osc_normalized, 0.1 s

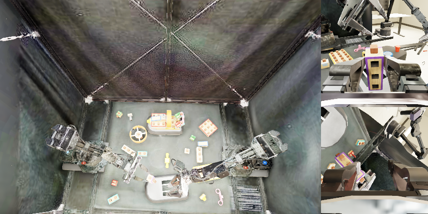R -189 -19 228, -34 84 -43, -65 12 75, 52. L -132 89 191, -41 -91 -8, -91 42 -1, 32. Camera -219 19 1228, 44 2 -90, 3 -100 0

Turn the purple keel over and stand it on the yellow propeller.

[-0.005, 0.050, -0.020, 0.061, -0.072, -0.046, -0.98, 0.000, 0.000, 0.000, 0.000, 0.000, 0.000, 1.00]
